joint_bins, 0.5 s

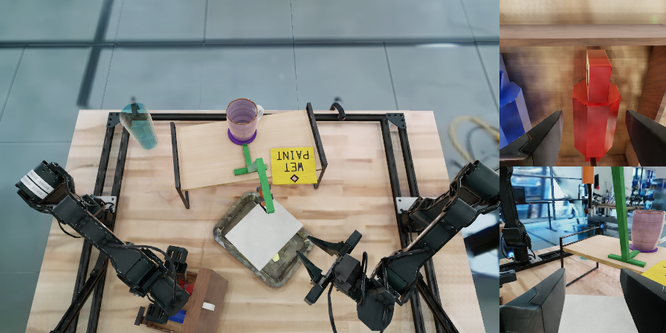R joints 49 94 49 23 86 22, -123 -112 246, 63 78 0, 78 -63 0, 39. L joints -41 98 51 -32 -5 153, -187 203 39, -5 -23 -97, 98 -22 0, 44. Camera -312 4 1072, 43 1 -91, 1 -100 -1

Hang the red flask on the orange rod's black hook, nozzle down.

128 128 128 128 128 128 127 128 133 126 136 128 127 63
